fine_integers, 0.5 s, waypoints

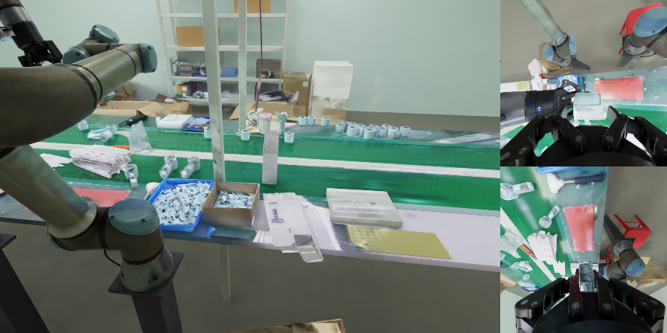R 300 39 398, 5 62 -79, -100 9 0, 30. L 300 77 504, -4 -37 -93, 8 93 -37, 88. Camera -525 -686 678, 87 12 -47, 14 -99 0
29977,3853,39779,-17465,19079,6076,3044,30037,7682,50424,-1416,-30586,5868,8758

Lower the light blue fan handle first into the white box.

29974,3851,39783,-17460,19079,6080,1307,29979,7736,50444,-1432,-30606,5881,4721
